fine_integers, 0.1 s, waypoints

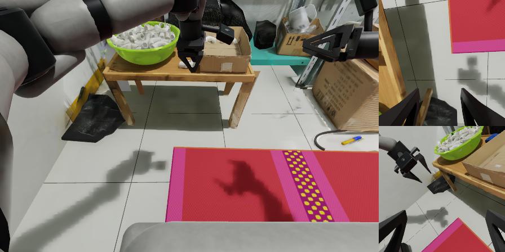R 543 -241 201, 46 86 -21, 74 -50 -44, 89. L 593 47 127, 16 -9 -98, -98 13 -18, 46. Base. Camera 66 59 399, 70 0 -72, 0 -100 0
54314,-24054,20071,-18412,-5815,-11205,8931,59265,4729,12743,-20140,23105,-2728,4573,0,0,0

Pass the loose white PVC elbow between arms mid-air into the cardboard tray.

54314,-24054,20071,-18366,-5880,-11301,8905,59265,4729,12743,-20211,23015,-2724,4553,2004,213,0
